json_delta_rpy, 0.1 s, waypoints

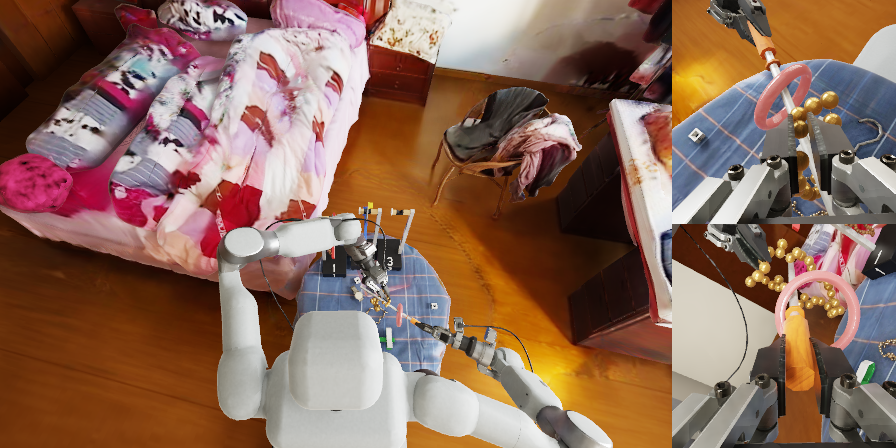R 261 -270 231, 40 91 -5, 44 -24 -86, 17. L 335 -164 277, -51 -48 -71, -64 76 -5, 9. Camera -100 -13 1442, 53 2 -84, 2 -100 -1

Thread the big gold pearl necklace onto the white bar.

{"right": {"position": {"x": -0.2, "y": 0.1, "z": 0.2}, "rotation": {"roll": -0.1, "pitch": -0.1, "yaw": -0.6}, "grip": 0.00}, "left": {"position": {"x": -5.1, "y": -3.4, "z": -9.6}, "rotation": {"roll": 0.1, "pitch": 0.2, "yaw": 0.5}, "grip": 0.00}}
